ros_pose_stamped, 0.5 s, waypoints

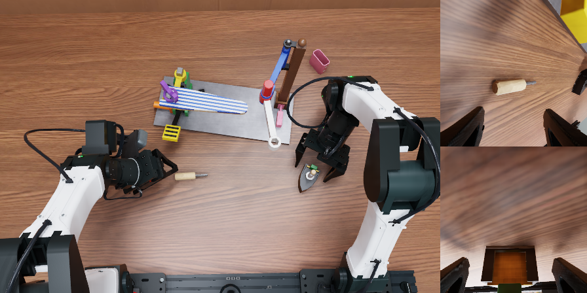R 268 -205 21, -44 25 -86, -49 -87 0, 74. L 257 152 67, 19 -62 -76, 21 -73 65, 51. Camera 27 32 912, 33 -1 -95, -2 -100 0
right_pose: {position: {x: 0.2681, y: -0.2048, z: 0.0209}, orientation: {x: -0.933, y: 0.247, z: 0.255, w: 0.067}}
right_gripper: {position: 0.0744}
left_pose: {position: {x: 0.2570, y: 0.1523, z: 0.0669}, orientation: {x: 0.928, y: 0.135, z: 0.052, w: 0.343}}
left_gripper: {position: 0.0506}

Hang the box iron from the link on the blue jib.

right_pose: {position: {x: 0.2681, y: -0.2049, z: 0.0209}, orientation: {x: -0.933, y: 0.247, z: 0.255, w: 0.067}}
right_gripper: {position: 0.0747}
left_pose: {position: {x: 0.2609, y: 0.1577, z: 0.0735}, orientation: {x: 0.915, y: -0.073, z: 0.149, w: 0.367}}
left_gripper: {position: 0.0516}
